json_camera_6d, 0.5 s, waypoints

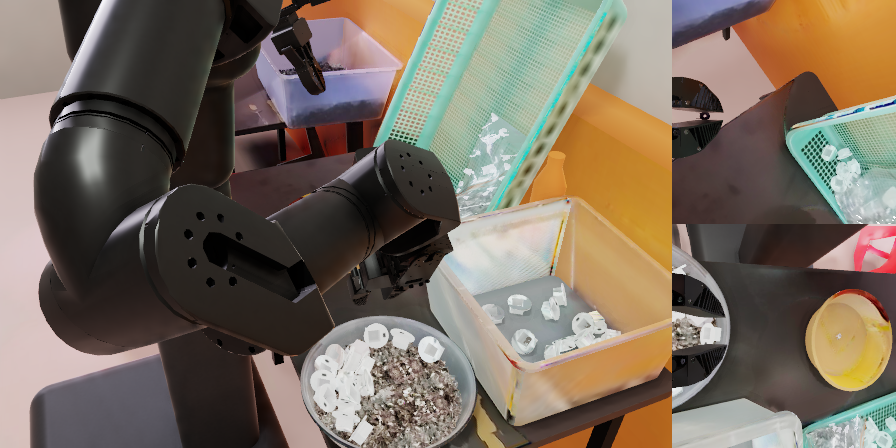R 52 95 853, -14 43 89, 96 -16 23, 28. L -41 -293 1324, 43 81 40, -29 54 -79, 8. Camera 686, 0 -81 -58
{"right": {"position": [0.052, 0.095, 0.853], "rotation": [-0.244, -0.885, 0.395, 0.960, -0.164, 0.226], "gripper": 0.028}, "left": {"position": [-0.041, -0.293, 1.324], "rotation": [0.858, -0.224, -0.462, -0.285, 0.540, -0.792], "gripper": 0.008}}

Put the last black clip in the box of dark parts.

{"right": {"position": [0.019, 0.018, 0.971], "rotation": [-0.485, -0.822, 0.298, 0.830, -0.325, 0.454], "gripper": 0.028}, "left": {"position": [-0.037, -0.410, 1.462], "rotation": [0.899, -0.365, -0.240, 0.015, 0.575, -0.818], "gripper": 0.000}}
